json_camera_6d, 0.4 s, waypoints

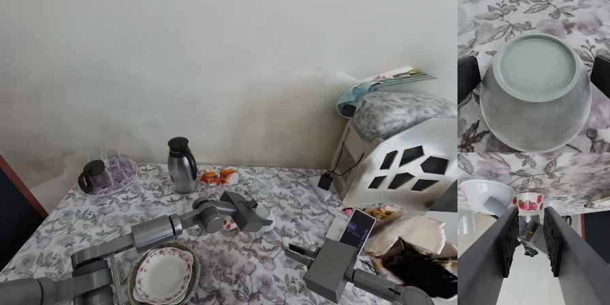R 205 324 718, -69 -4 72, -67 40 -62, 20. L 134 250 892, 70 27 66, 48 51 -71, 94. Base. Camera 798, 0 -79 -61
{"right": {"position": [0.205, 0.324, 0.718], "rotation": [0.265, 0.914, 0.307, -0.670, 0.404, -0.623], "gripper": 0.020}, "left": {"position": [0.134, 0.250, 0.892], "rotation": [0.528, -0.818, -0.226, 0.483, 0.509, -0.712], "gripper": 0.094}, "base": [0.000, 0.000, 0.000]}

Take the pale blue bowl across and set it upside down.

{"right": {"position": [0.205, 0.324, 0.718], "rotation": [0.266, 0.914, 0.307, -0.670, 0.404, -0.623], "gripper": 0.020}, "left": {"position": [0.134, 0.258, 0.896], "rotation": [0.535, -0.813, -0.229, 0.475, 0.513, -0.715], "gripper": 0.084}, "base": [0.000, 0.000, 0.001]}
